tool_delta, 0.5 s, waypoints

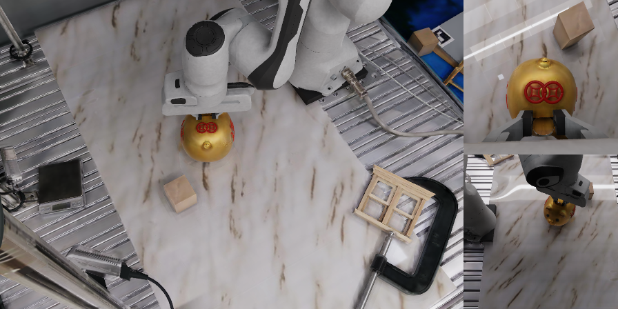R -28 853 524, -1 100 6, -100 0 -9, 24. Camera 985, 3 90 44, 100 -4 0

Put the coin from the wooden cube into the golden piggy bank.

R500500500500501500516
